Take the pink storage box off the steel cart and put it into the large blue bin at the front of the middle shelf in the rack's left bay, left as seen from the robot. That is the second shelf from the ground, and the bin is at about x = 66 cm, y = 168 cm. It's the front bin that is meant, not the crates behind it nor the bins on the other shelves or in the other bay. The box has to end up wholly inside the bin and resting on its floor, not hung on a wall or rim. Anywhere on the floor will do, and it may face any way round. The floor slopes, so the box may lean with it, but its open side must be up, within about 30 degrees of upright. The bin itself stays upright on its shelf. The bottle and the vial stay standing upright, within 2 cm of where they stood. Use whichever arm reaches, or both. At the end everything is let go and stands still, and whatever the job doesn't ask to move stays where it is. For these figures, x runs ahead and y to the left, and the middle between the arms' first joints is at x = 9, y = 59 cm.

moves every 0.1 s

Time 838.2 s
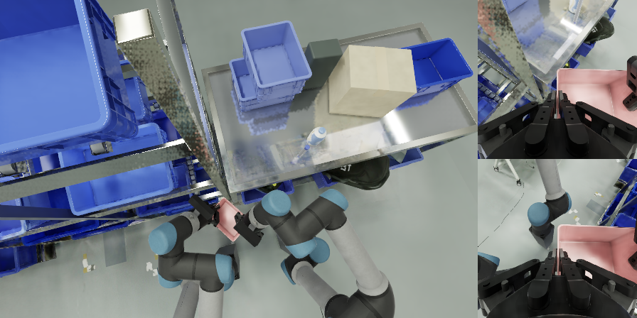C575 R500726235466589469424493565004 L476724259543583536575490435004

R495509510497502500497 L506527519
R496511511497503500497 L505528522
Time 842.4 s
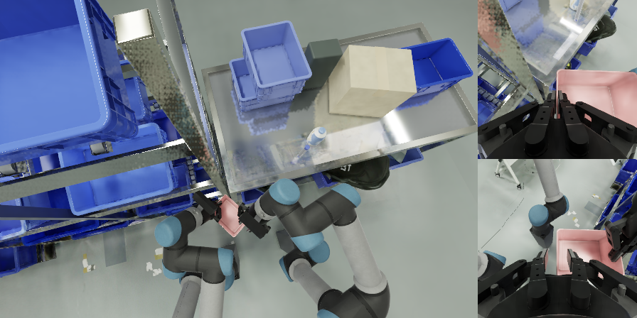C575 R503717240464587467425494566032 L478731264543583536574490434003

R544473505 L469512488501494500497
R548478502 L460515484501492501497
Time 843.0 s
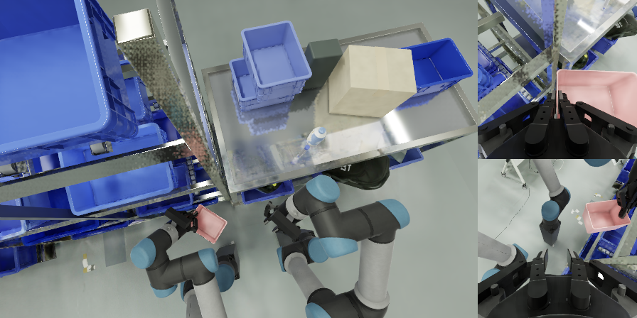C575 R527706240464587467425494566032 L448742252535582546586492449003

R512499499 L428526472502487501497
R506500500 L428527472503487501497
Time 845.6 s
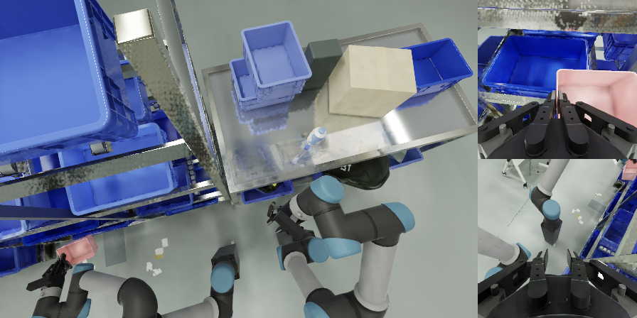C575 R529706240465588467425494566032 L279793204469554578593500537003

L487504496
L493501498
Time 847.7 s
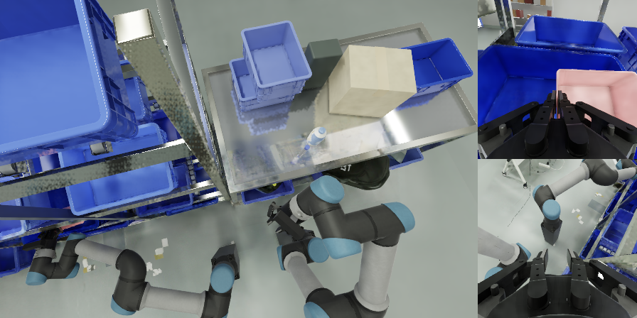C575 R529706240465588467425494566032 L245815248479539590596491526003

L494537534486503498497
L496528530485501499497
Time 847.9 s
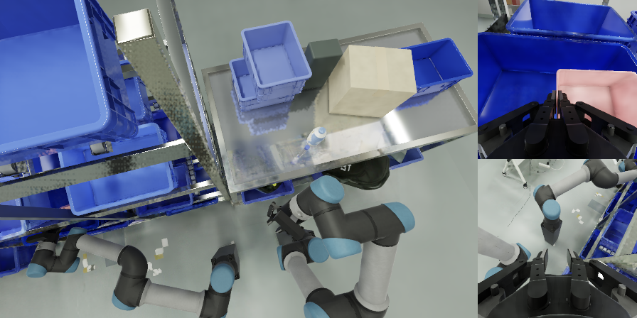C575 R529706240465588467425494566032 L244820252481545587596492525003

L498523527485500500497
L500520520486499500497
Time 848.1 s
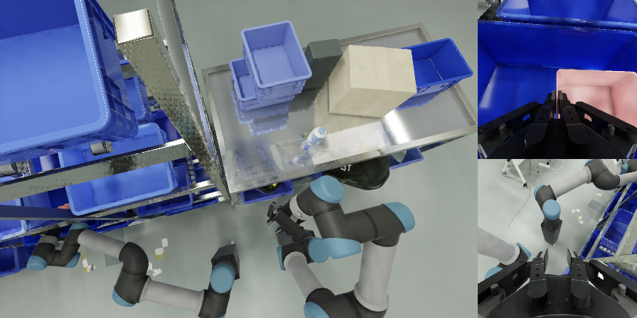C575 R529706240465588467425494566032 L244826258481555581596494526003

L500515517487500500497
L502513510490500500497
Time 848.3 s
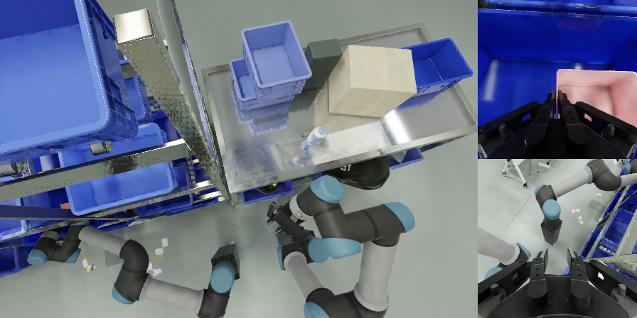C575 R529706240465588467425494566032 L244829260481561577596496527003

L503511508491501500497
L505512504493501499497
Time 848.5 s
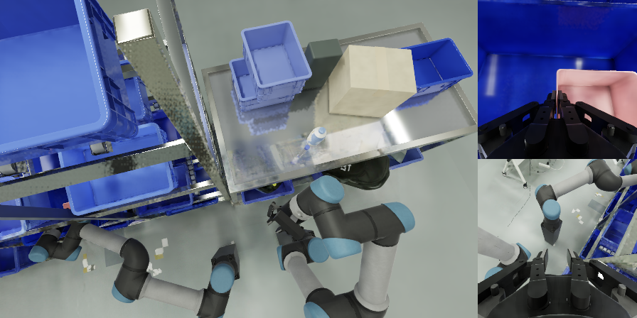C575 R529706240465588467425494566032 L244833261481566573596497527003

L504508503494501499497
L503508503497500500497
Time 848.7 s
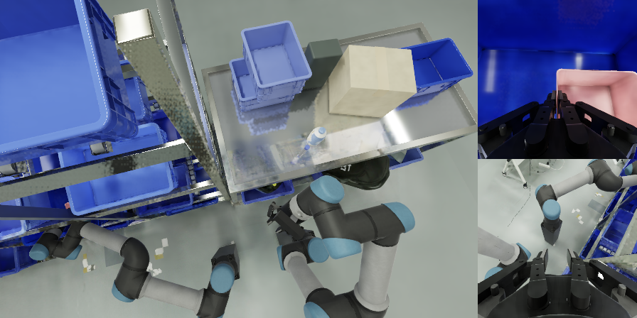C575 R529706240465588467425494566032 L245835261482568571596497527003

L501507504
L500502504
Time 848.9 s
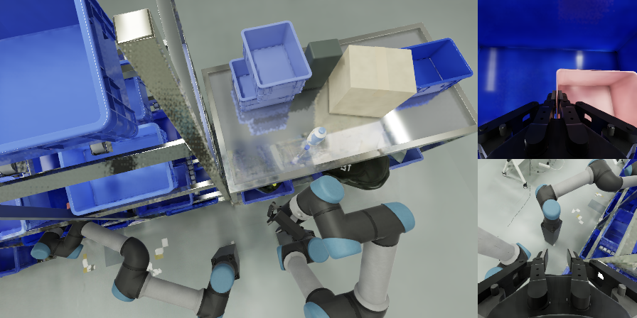C575 R529706240465588467425494566032 L245837262482569571596498527003

L500498502
L500497502
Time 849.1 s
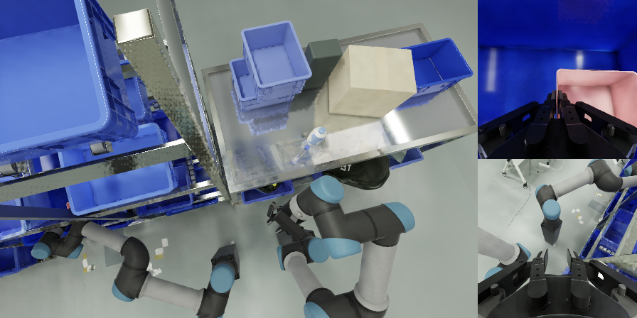C575 R529706240465588467425494566032 L245837262482568571596498527003

L500498502
L500497502
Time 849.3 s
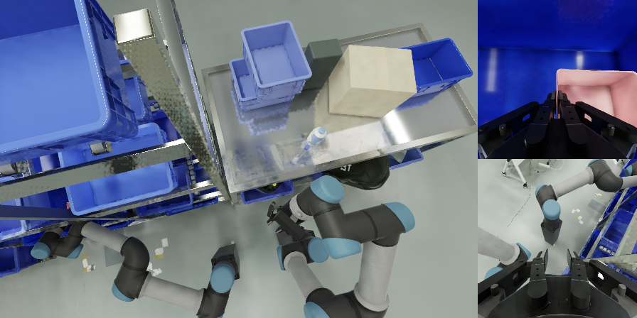C575 R529706240465588467425494566032 L245837262482568571596498527003

hold
L501499501500501500521
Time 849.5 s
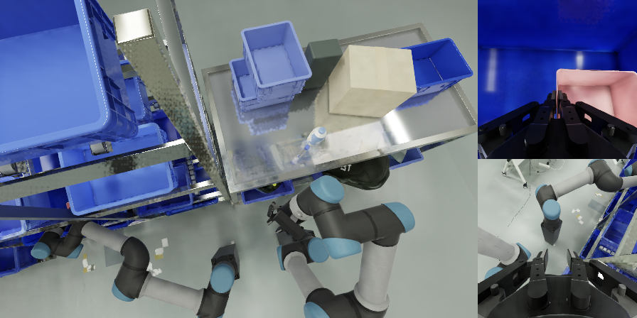C575 R529706240465588467425494566032 L245837262482568571596498527003

L500498500500501500521
L500498499500500500521
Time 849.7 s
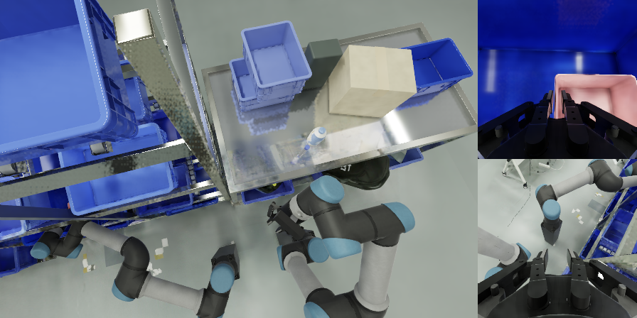C575 R529706240465588467425494566032 L245836262482568571596498526019

L500499499500500500509
L502497496
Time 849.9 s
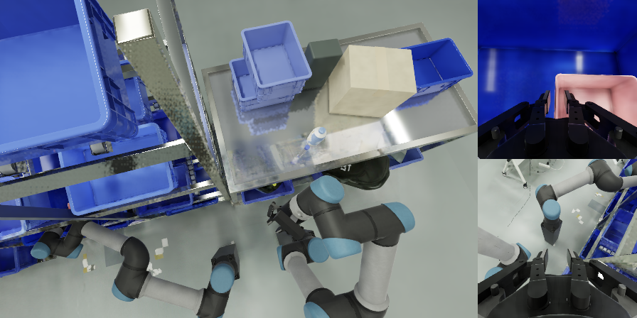C575 R529706240465588467425494566032 L245836262482569571596498526024

L502489494
L503483491503500501500
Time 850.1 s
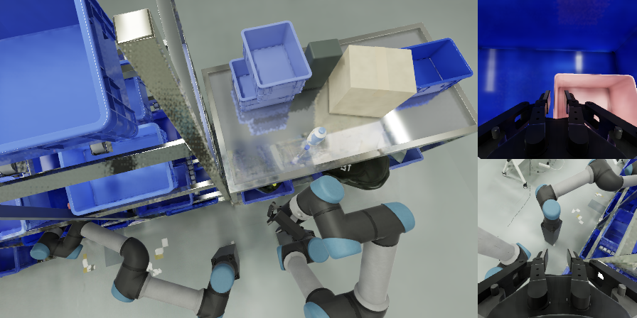C575 R529706240465588467425494566032 L246835261482568571596498526024

L503477491506500502500
L505474489510501503500
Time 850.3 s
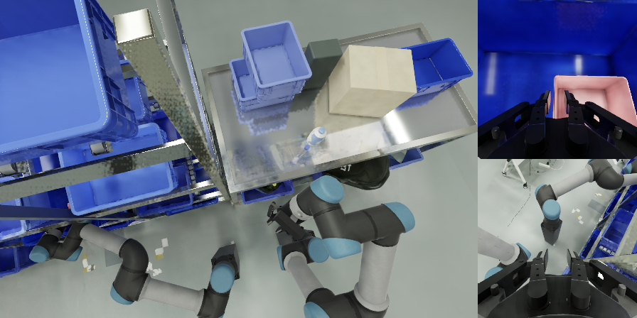C575 R529706240465588467425494566032 L247832260482565574597497526024

L506472487512501504500
L510469478514501505500
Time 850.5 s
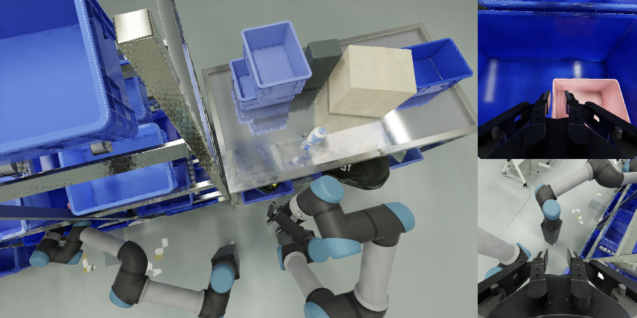C575 R529706240465588467425494566032 L248827257481559579597498525024

L512467472515500505500
L517464462513499504500
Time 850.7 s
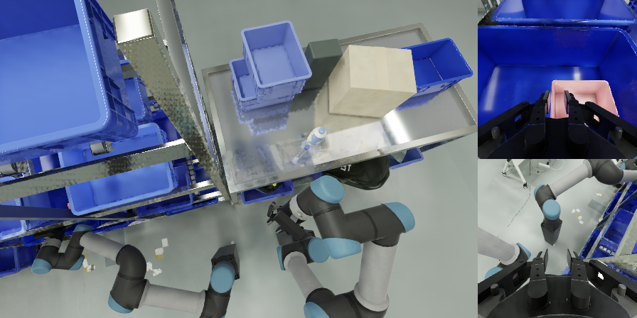C575 R529706240465588467425494566032 L250822252480551584597498525024

L519463458510499504500
L522462454504498502500
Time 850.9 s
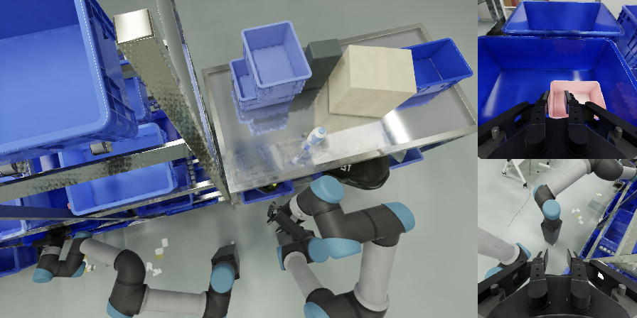C575 R529706240465588467425494566032 L254816244478545586597498525024

L522463453501497501500
L524464452498496500500
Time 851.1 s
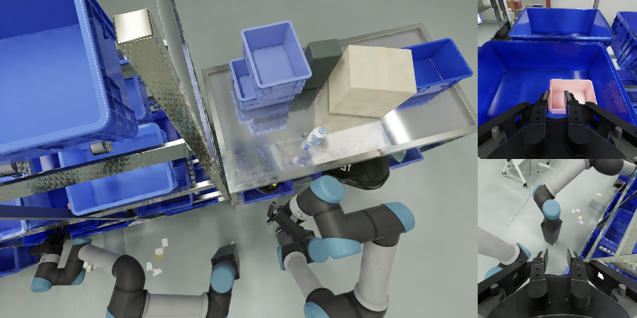C575 R529706240465588467425494566032 L258810236476546586596498527024

L524466452497496500500
L522469458496496500500
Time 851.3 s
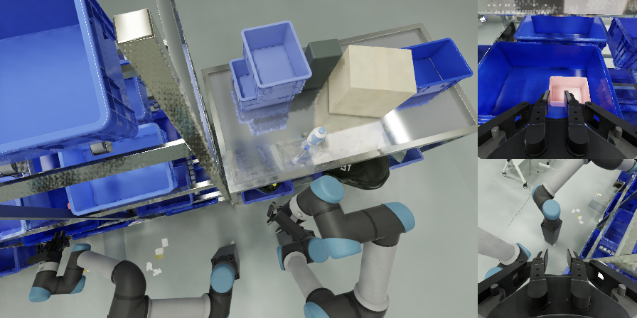C575 R529706240465588467425494566032 L262805228474547584595499530024

L519473462496496500500
L514480472497497500500
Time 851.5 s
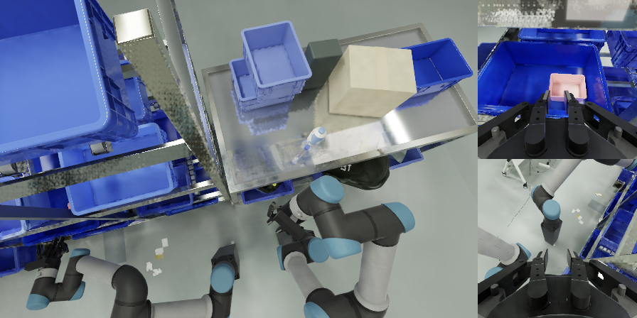C575 R529706240465588467425494566032 L265801222472550582595499532024

L510485479498498500500
L505491490
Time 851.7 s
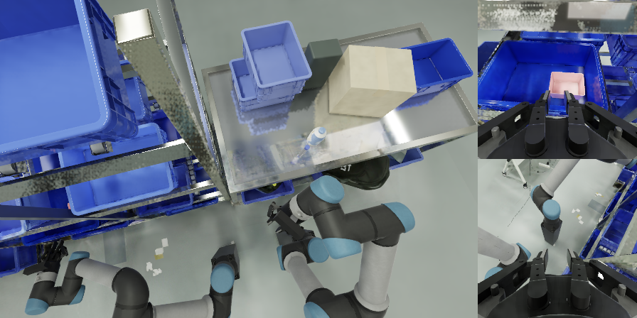C575 R529706240465588467425494566032 L267799219472550582594499533024

L502494494
L500497498
